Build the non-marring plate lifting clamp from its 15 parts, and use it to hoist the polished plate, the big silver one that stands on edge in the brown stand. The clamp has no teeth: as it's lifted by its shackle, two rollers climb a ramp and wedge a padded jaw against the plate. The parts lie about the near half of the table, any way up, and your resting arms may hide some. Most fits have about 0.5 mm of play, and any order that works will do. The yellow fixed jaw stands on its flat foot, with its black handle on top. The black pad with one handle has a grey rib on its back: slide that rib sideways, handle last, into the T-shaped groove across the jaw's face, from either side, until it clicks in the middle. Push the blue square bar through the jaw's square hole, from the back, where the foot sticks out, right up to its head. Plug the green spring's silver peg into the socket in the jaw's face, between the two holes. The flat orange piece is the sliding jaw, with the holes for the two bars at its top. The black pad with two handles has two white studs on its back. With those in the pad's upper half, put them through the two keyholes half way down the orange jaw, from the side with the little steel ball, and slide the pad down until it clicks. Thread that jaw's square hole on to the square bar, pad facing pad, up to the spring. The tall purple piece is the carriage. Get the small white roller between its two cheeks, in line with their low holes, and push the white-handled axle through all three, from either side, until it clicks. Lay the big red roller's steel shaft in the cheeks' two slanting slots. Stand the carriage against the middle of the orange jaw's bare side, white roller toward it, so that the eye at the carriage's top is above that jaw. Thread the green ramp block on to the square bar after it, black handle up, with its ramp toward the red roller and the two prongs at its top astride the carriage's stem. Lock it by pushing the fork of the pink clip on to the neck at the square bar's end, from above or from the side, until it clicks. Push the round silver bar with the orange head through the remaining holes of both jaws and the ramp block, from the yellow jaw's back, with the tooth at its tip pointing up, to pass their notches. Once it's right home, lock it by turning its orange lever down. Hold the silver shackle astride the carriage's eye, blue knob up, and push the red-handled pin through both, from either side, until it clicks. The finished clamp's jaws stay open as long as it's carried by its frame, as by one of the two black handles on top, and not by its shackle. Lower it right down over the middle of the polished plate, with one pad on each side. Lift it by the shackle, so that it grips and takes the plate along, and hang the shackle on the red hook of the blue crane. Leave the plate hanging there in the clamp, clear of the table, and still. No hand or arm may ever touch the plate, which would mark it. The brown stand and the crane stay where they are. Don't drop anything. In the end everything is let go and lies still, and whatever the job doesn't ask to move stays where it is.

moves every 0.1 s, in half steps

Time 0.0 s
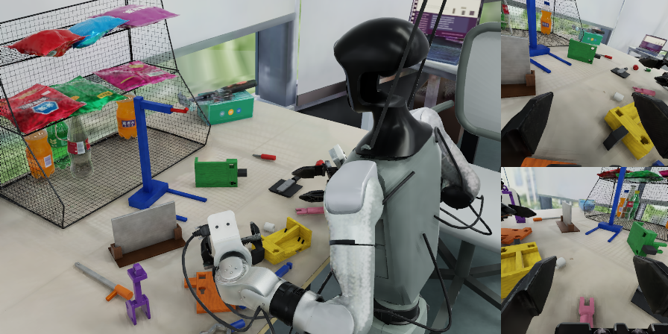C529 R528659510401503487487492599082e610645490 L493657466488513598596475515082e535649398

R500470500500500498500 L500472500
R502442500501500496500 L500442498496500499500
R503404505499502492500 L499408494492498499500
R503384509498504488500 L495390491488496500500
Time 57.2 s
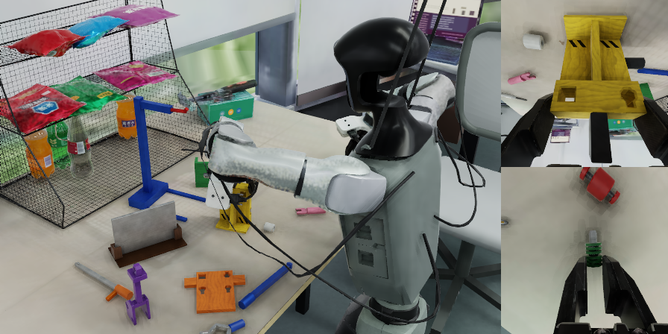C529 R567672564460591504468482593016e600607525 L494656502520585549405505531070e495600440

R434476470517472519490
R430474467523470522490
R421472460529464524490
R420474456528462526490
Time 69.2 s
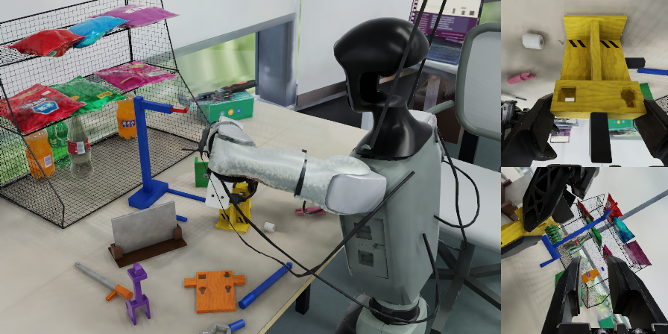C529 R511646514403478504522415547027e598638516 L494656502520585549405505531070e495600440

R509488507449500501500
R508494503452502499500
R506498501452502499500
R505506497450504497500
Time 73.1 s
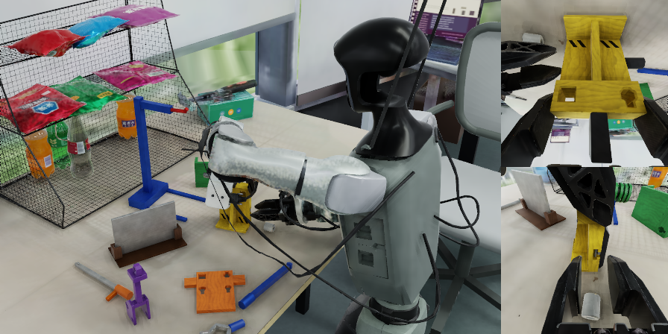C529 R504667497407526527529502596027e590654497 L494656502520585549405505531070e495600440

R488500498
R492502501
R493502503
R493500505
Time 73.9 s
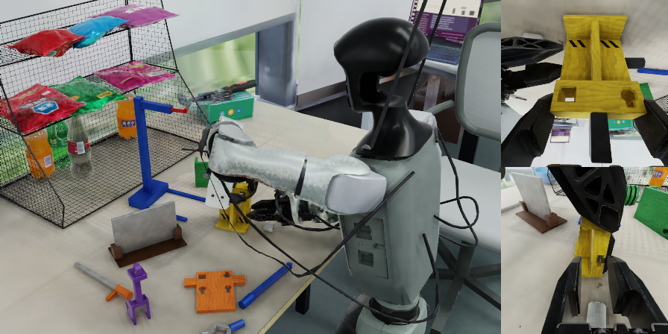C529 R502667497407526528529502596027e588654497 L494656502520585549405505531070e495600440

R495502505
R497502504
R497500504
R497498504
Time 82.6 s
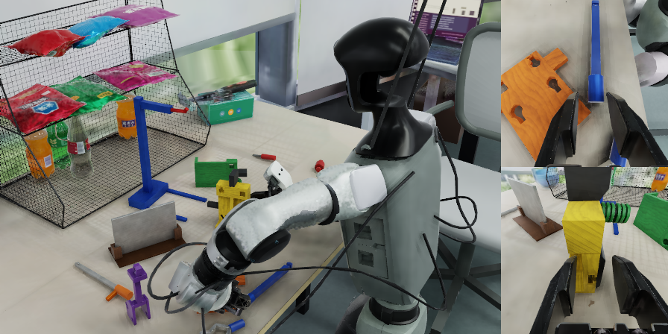C529 R498665501407526525527503596037e585654500 L498673435539573557581503442028e503608399

R487502504 L509514505
R490500502 L509514505
R493498503 L509514507
R496496501 L507512505
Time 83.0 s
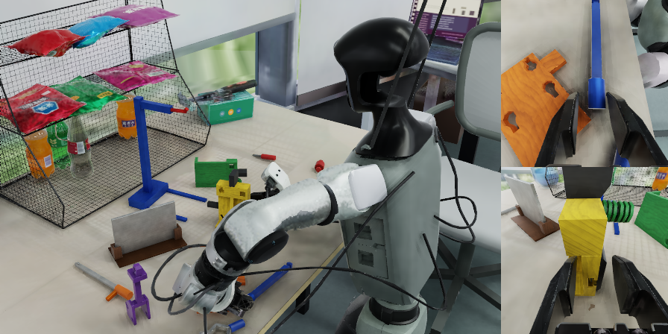C529 R497666501407526525527503596037e584654500 L500675436539572557581503442028e502609399

R496496501 L504508503
R496496501 L502506498
R496496501 L502506498
L502506498
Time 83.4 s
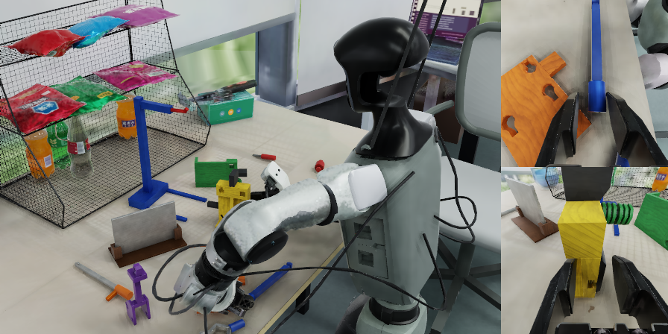C529 R497666501407525525527503596037e584654500 L500675436539572557581503442027e502609400

R498498500500500502463 L502506498498500500473
R498500500500500500463 L500504498496500499473
R500500500500500500477 L503502496498502500484
R500500500500500500481 L503502496498502500484
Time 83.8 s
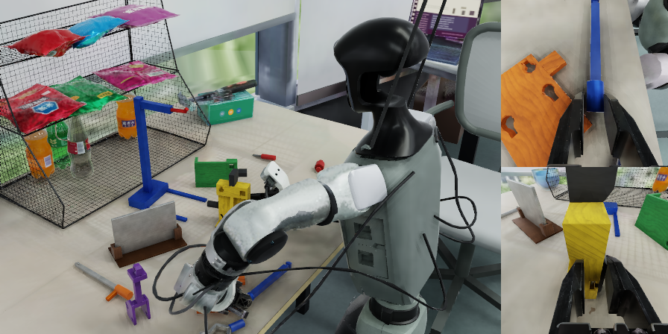C529 R496666501406525525527503596020e584654500 L500675437538572557581503442017e502609400

R500500500500500500481 L500502498498500500484
R500500500500500500481
hold
hold
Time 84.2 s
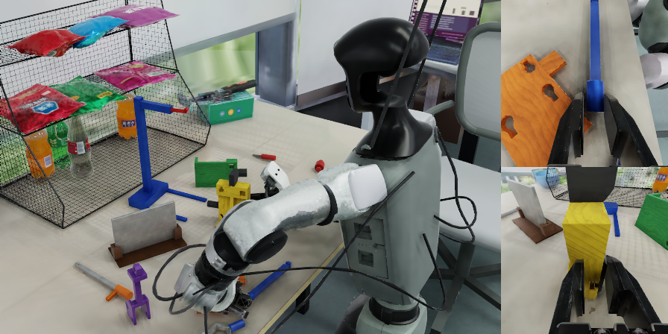C529 R496666501406525525527503596020e584654500 L500675436538572557581503442017e502608399

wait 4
L500480498
L502460498
L482454524504490503490
L466460550507480505490
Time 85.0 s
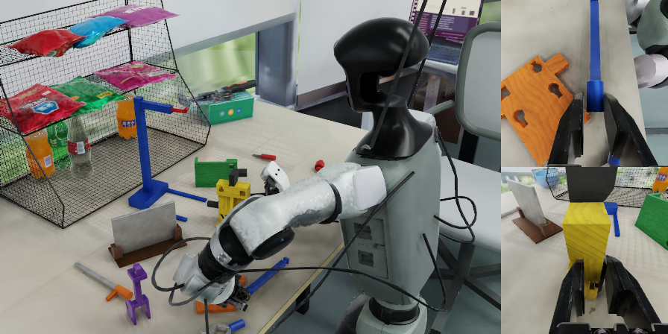C529 R496666501406525525527503596020e584654500 L498671437536574556583502444017e504605398

L464472549507480505490
L460466553508476503490
L453460558508472503490
L458460554508474503490
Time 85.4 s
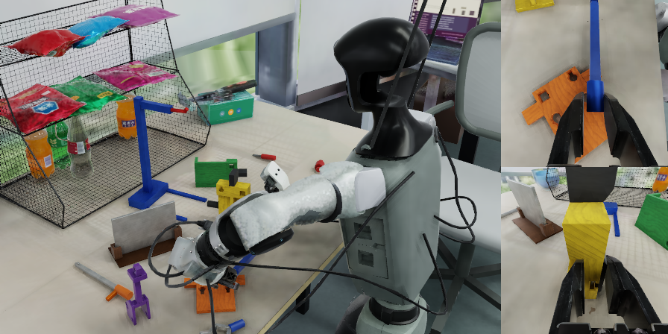C529 R496666501406525525527503596020e584654500 L492666445526574561590504456017e504603398

L461450557506472499490
L462436563507468497490
L473440561507472497490
L489460545505482497490
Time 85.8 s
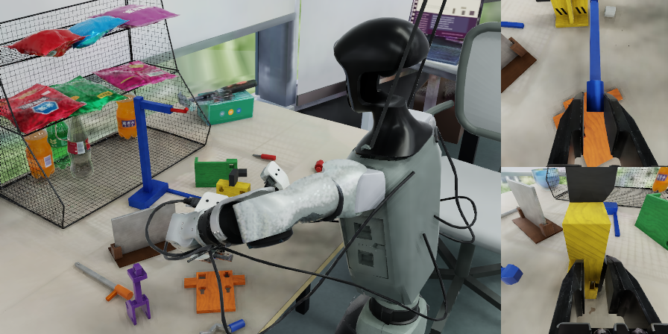C529 R496666501406525525527503596020e584654500 L487659453517574565596503471017e505601398

L497474534505492497490
L497476532506496499490
L498476530508496501490
L498474530508496501490
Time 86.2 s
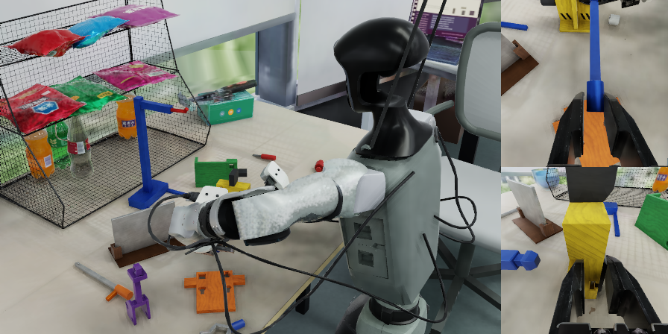C529 R496666501406525525527503596020e584654500 L487658456516574565597500476017e504601399

L498474530508498501490
L498474530508498501490
L498478526508500503490
L497480520508500503490
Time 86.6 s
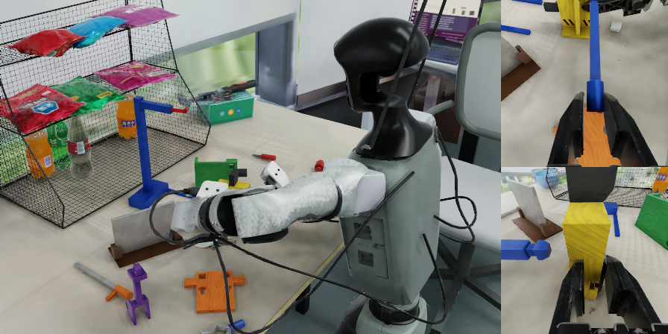C529 R496666501406525525527503596020e584654500 L488657458516574566597500477017e504600399

L498482516508502503490
L496480516508502503490
L496480516508502503490
L496482516508502503490
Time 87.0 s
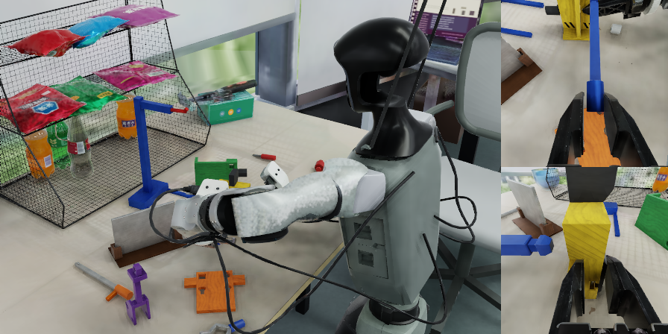C529 R496666501406525525527503596020e584654500 L487656459515573566597500477017e504600399

L498488512506500503490
L499492508
L499494504
L500496502
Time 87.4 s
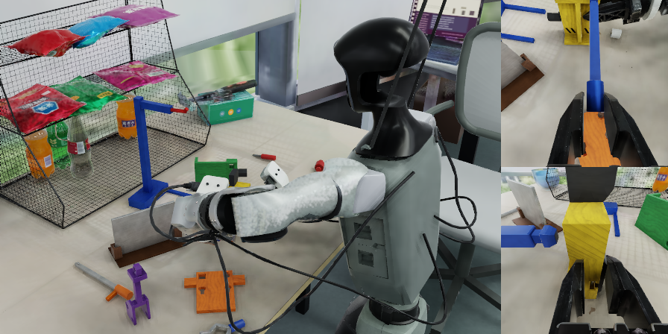C529 R496666501406525525527503596020e584654500 L487655460515572568597502477017e504600399

hold
hold
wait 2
L502502502
L503502505
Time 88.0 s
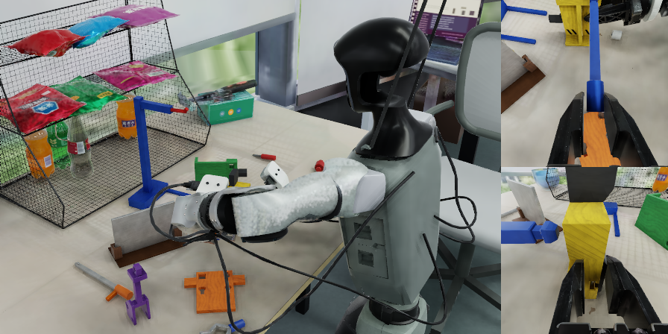C529 R496666501406525525527503596020e584654500 L487654460514572568597502477017e504600399

L503502507
L505502509
L504502511
L504502511
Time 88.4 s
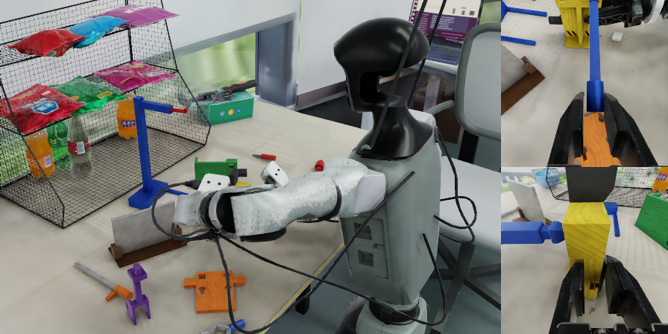C529 R496666501406525525527503596020e584654500 L488655462514572568597502478017e504600400

L504502511
L503502509
L503502509
L504500511
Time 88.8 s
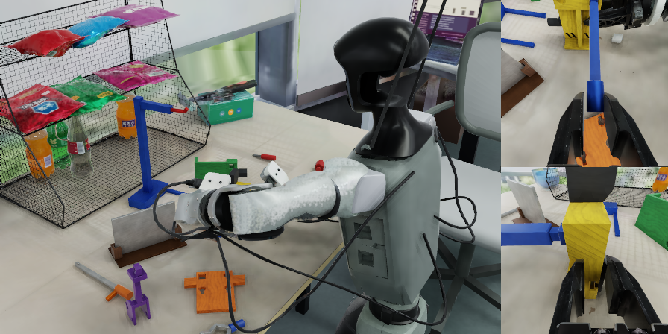C529 R496666501406525525527503596020e584654500 L488655463514572568597502477017e503600401

L504500511
L504500513
L504502513
L504502515
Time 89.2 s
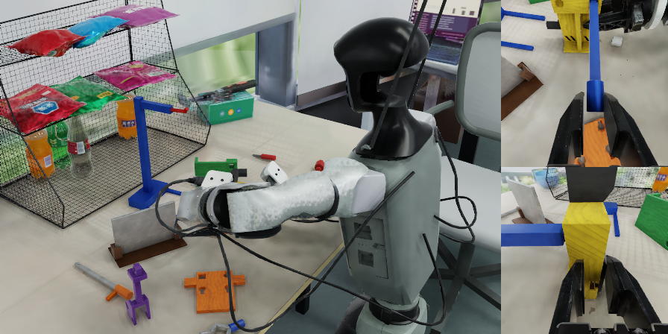C529 R496666501406525525527503596020e584654500 L489655465515572568597502477017e502600402

L504500513
L504500513
L504502513
L504502515
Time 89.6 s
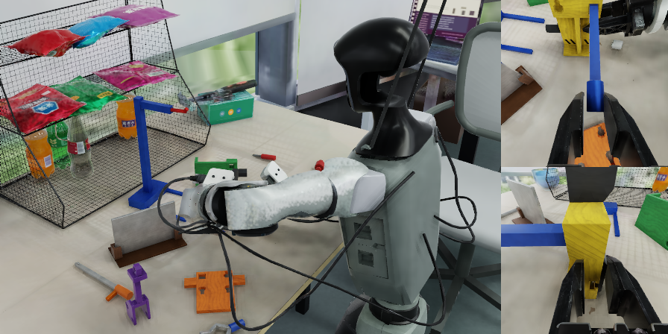C529 R496666501406525525527503596020e584654500 L490655467515572568597502477017e501600403

L504500513
L504500513
L503502509
L501502506
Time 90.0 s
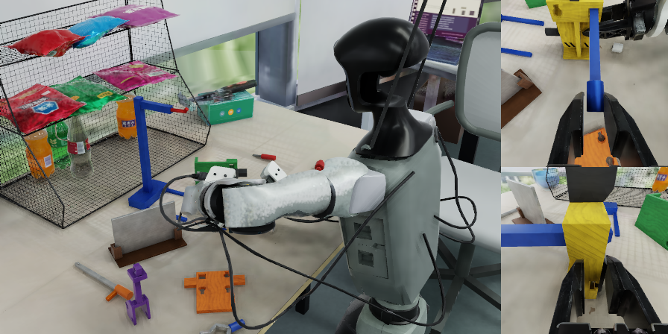C529 R496666501406525525527503596020e584654500 L490655469515572568597502477017e501600404

hold
hold
hold
hold
hold
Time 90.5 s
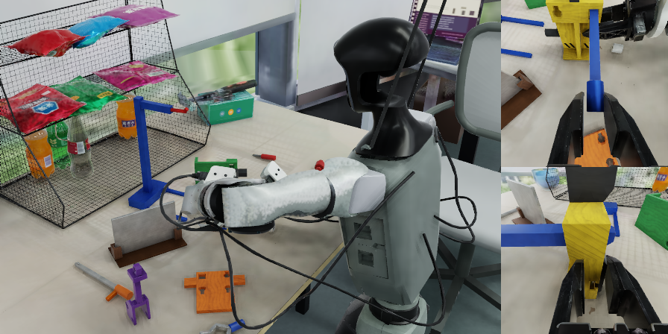C529 R496666501406525525527503596020e584654500 L490655469515572568597502477017e500600404

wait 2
L500500502
L501502506
L502502512
L502502514
L502500510
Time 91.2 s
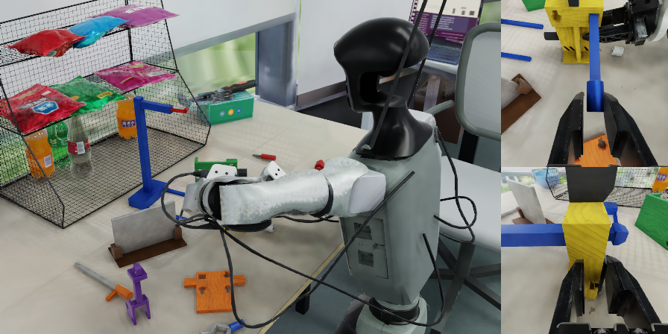C529 R496666501406525525527503596020e584654500 L491655471515572568597502477017e499600406

L502500510
L504500513
L504500513
L502500512
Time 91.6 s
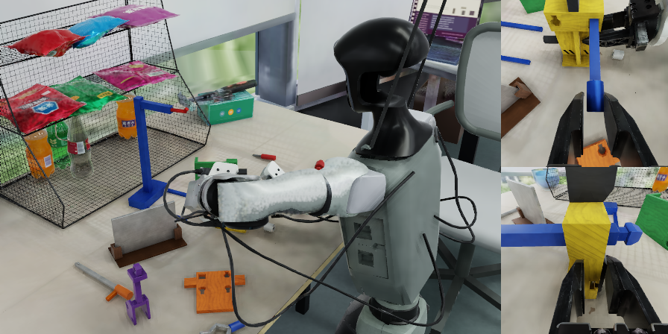C529 R496666501406525525527503596020e584654500 L491655473515572568597502477017e499600407

L504500515
L504500513
L502500512
L504500513
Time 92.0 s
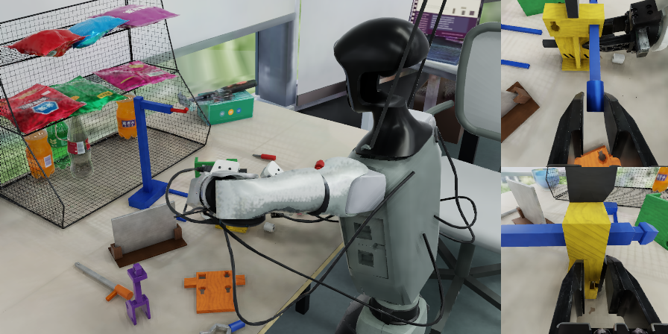C529 R496666501406525525527503596020e584654500 L492655475515572568597502477017e498600409

L502500512
L502500512
L504500515
L502500512
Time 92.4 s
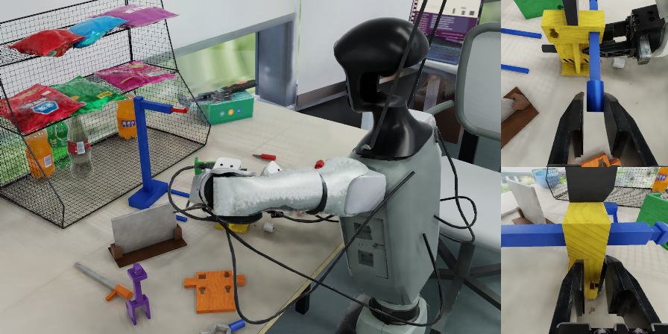C529 R496666501406525525527503596020e584654500 L493655478515572568597502477017e497600411

L502500510
L502500512
L502500512
L504500513
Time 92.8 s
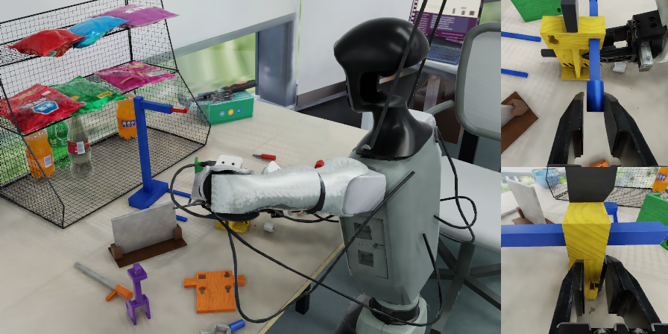C529 R496666501406525525527503596020e584654500 L493655480515572568597502477017e496600412

L504500513
L502502512
L502500512
L504500513
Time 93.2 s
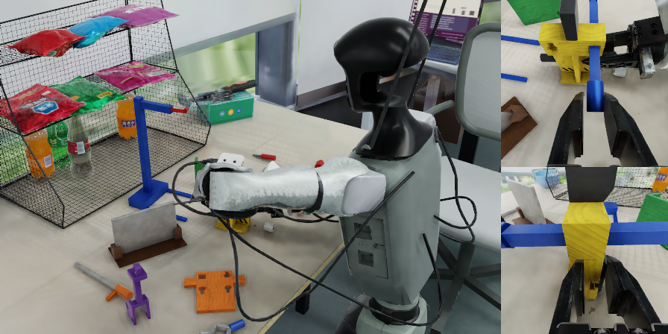C529 R496666501406525525527503596020e584654500 L494655483515572568597502477017e495600414

L502500510
L504500513
L504500513
L502502512
